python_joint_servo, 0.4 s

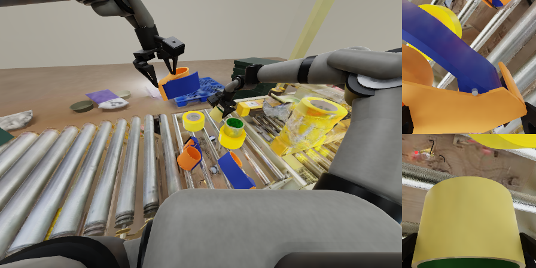R joints 43 169 71 -89 57 -5 -58, 594 -46 78, 12 25 -96, 81 54 24, 80. L joints -96 63 -65 -95 18 -10 -89, 479 185 281, 8 -17 -98, -81 56 -17, 82. Torso joints 393. Base. Camera 60 61 417, 72 -2 -69, 0 -100 2
right.servo_j([0.758, 2.950, 1.240, -1.560, 0.989, -0.092, -1.021])
right.gripper.move(0.080)
left.servo_j([-1.679, 1.106, -1.137, -1.653, 0.310, -0.181, -1.549])
left.gripper.move(0.082)
torso.move(0.393)
base.move(0.000, 0.000, 0.000)

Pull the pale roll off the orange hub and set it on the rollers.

right.servo_j([0.807, 2.950, 1.258, -1.552, 0.960, -0.082, -1.007])
right.gripper.move(0.069)
left.servo_j([-1.743, 1.025, -1.200, -1.557, 0.283, -0.176, -1.612])
left.gripper.move(0.043)
